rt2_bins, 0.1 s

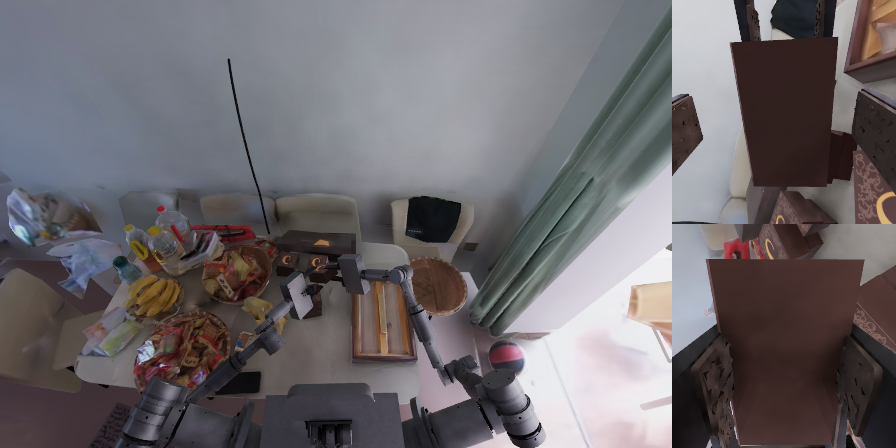R 552 12 233, 38 79 -48, -54 -23 -81, 39. L 519 65 246, 78 -55 -30, -49 -24 -83, 78. Camera -129 -16 1303, 66 0 -75, -2 -100 -1

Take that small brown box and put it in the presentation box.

0 128 128 128 128 128 128 152 121 133 137 128 128 128 0
